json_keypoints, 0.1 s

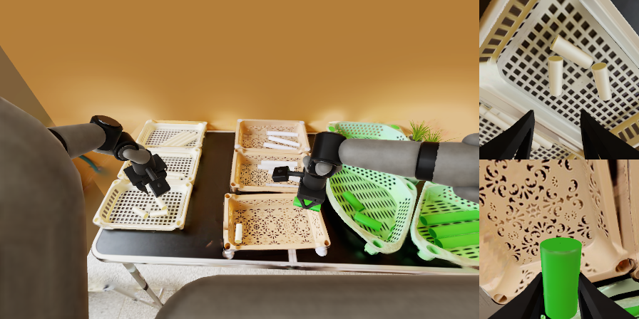R 456 -135 97, -2 1 -100, 95 -31 -2, 29. L 507 324 99, 0 2 -100, -64 77 1, 40. Base. Camera 64 60 677, 70 0 -72, 0 -100 0
{"right": {"points": [458.9, -136.2, 217.1, 432.9, -127.8, 97.7, 479.7, -143.0, 96.6]}, "left": {"points": [506.7, 322.1, 218.7, 487.4, 347.3, 99.1, 526.3, 301.1, 98.3]}, "base": [0.0, 0.0, 0.000]}

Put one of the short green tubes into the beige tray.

{"right": {"points": [460.8, -129.5, 213.7, 438.8, -123.5, 93.9, 480.1, -135.9, 93.5]}, "left": {"points": [508.5, 321.5, 212.2, 489.7, 346.4, 92.5, 528.6, 300.0, 92.0]}, "base": [0.0, 0.0, 0.001]}
